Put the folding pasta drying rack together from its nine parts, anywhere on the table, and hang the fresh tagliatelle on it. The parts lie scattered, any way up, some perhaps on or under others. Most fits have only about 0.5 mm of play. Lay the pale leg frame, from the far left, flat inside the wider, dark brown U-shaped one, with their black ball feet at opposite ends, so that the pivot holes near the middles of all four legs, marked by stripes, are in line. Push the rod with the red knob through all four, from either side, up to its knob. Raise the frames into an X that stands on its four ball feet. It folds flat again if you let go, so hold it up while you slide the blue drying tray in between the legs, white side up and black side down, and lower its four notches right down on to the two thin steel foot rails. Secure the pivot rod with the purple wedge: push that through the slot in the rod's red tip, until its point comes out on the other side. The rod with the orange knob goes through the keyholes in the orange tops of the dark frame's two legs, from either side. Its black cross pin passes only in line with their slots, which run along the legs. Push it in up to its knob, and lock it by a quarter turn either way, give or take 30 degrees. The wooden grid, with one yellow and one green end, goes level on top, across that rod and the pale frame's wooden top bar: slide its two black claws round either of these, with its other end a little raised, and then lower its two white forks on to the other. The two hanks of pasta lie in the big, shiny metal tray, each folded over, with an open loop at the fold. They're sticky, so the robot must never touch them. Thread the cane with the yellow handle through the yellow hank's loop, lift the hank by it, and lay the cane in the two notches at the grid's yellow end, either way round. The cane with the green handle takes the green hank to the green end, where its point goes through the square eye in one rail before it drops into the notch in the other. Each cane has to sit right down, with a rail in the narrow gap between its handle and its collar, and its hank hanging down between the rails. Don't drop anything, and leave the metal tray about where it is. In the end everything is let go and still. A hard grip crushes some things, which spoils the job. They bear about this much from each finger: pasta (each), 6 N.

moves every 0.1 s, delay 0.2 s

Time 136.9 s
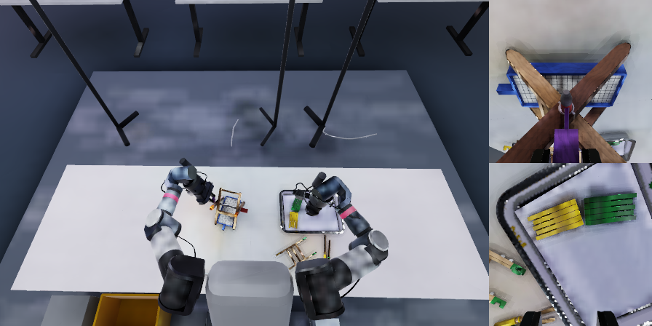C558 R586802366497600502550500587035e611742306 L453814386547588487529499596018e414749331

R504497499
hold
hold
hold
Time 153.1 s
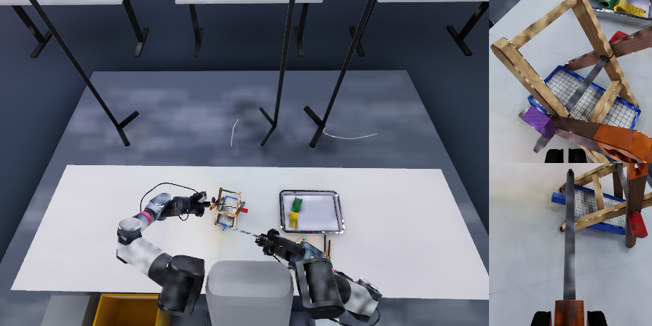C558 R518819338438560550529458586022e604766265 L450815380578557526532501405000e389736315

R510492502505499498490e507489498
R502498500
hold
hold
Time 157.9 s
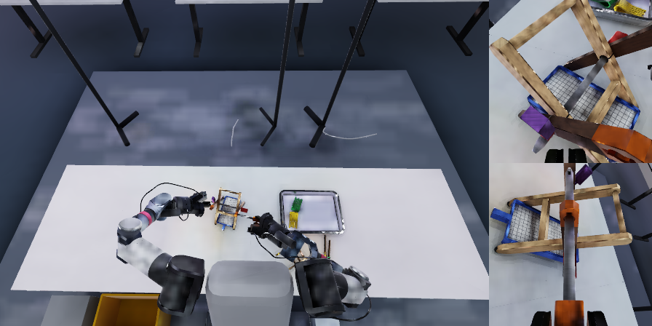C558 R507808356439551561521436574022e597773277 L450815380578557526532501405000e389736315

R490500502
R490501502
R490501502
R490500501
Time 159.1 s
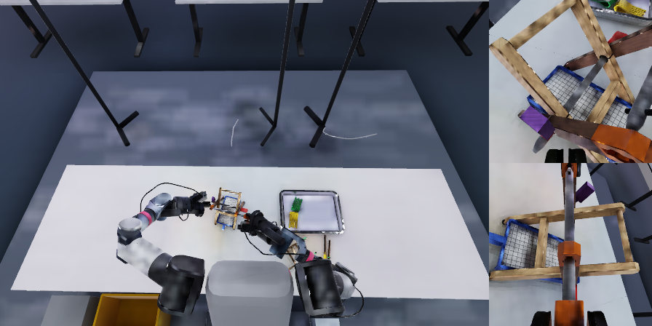C558 R496808359439551561521436574022e587779282 L450815380578557526532501405000e389736315

R494500500
R493501501
R493500501
R493500500
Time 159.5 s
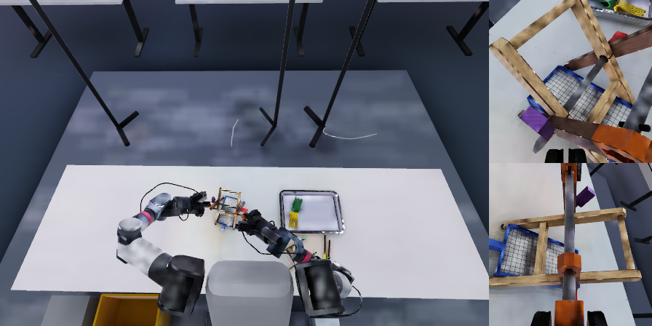C558 R493808360439551561521436574022e585780283 L450815380578557526532501405000e389736315

R493500500
R493500500
R494500500
R495500500
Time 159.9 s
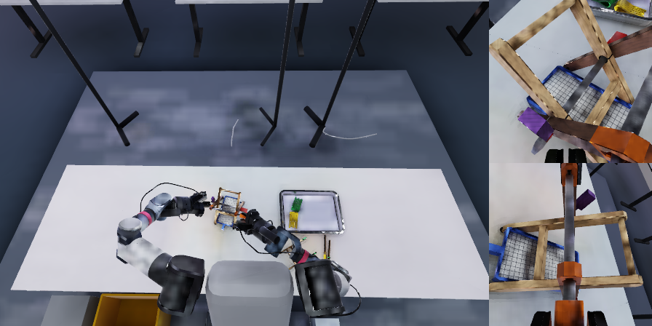C558 R491808360439551561521436574022e582781284 L450815380578557527532501405000e389736315

R495500500
R495500500
R495500500
R496500500
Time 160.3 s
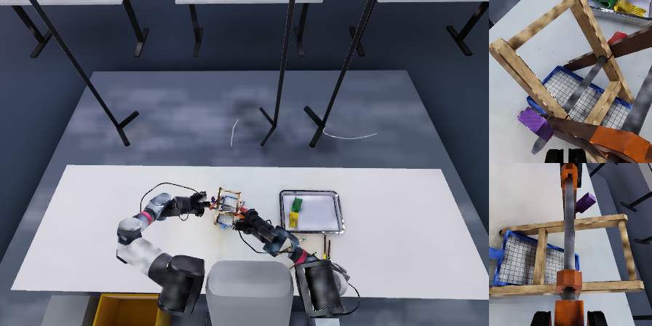C558 R489808361439551561521436574022e581782284 L450815380578557527532501405000e389736315

R496500499
R497500499
R496500499
R496500500
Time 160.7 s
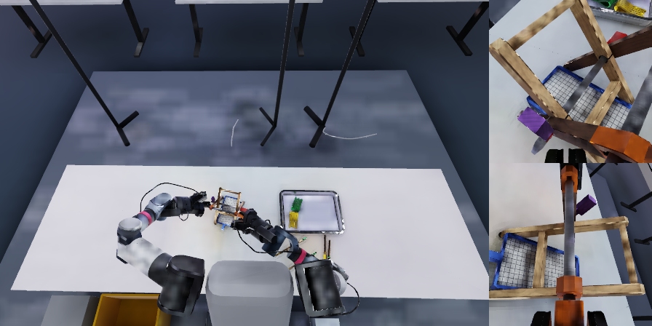C558 R488808361439551561521436574022e580782285 L450815380578557527532501405000e389736315

R496500500
R496500500
R496500499
R496500499
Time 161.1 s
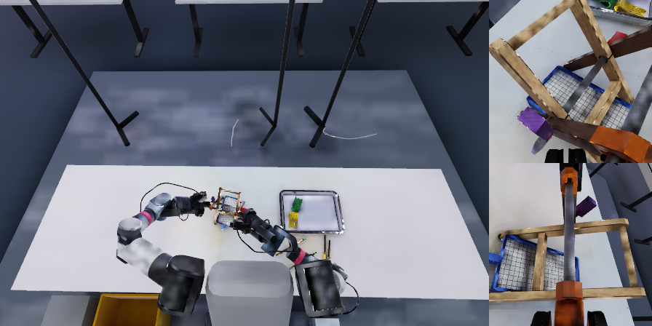C558 R487808361439551561521436574022e579782285 L450815380578557527532501405000e389736315

R495500499
R495500499
R496500499
R497500499 L502500499
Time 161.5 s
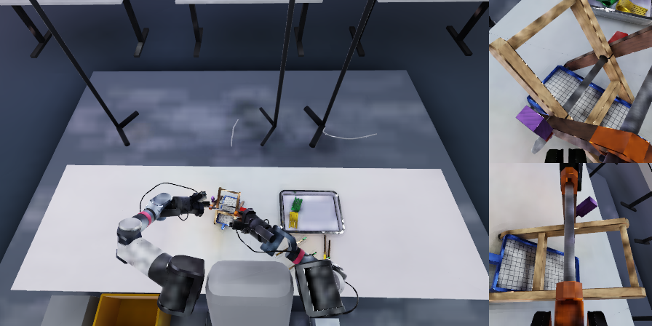C558 R487808362440551562521436574022e578782286 L449815380577557527532501405000e389736315

R497500499 L502500499
R497500498 L503500499
R497500498 L503500499
R497500498 L503500499
R497500498 L503500499
R497500498 L503500499
R498500499495499502490 L502500499
R499500500490499503490 L502500499
R499500500489500504490 L503500499
R499500500489500503490 L503500499
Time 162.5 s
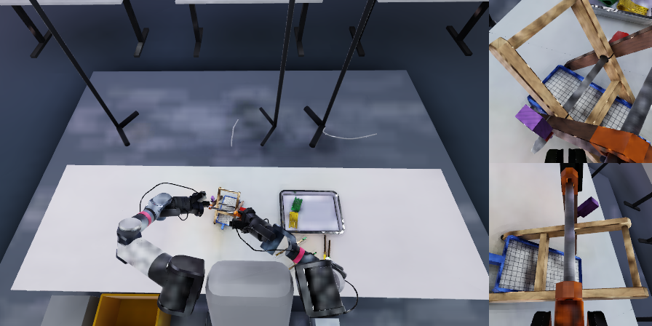C558 R487808362439553559521439577022e579782287 L449815380577557527532501405000e388736315

R499500499489500503490 L503500499
R499499500489500503490 L503500499
R499500500485500504490 L502500499
R499500500482500505490 L502500499
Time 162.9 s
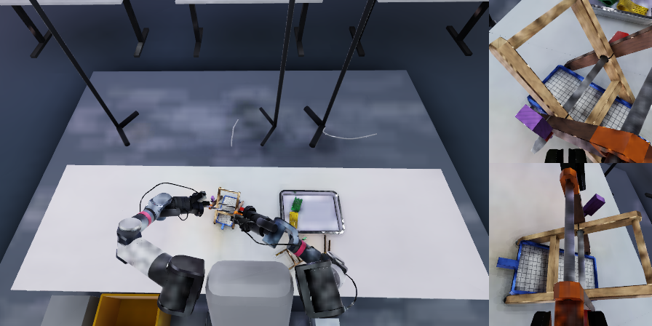C558 R487808362436559550524454585022e580780294 L449815380577557527532501405000e388736315

R499500500482500505490 L502500499
R499500500482500505490 L502500499
R499500500485500505490 L501500499
R499500500488500504490 L499500500
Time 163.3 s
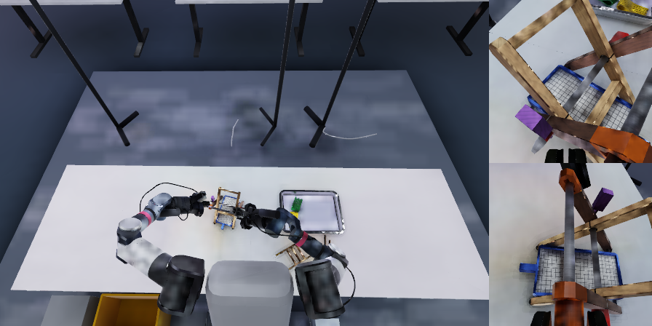C558 R487808362431564534527479594022e581777301 L449815380577557527532501405000e389736315

R499500500490500503490 L498500500
R499500500491500502490 L497500501
R499500500492499502490 L496500501
R499500500493499502490 L496500502
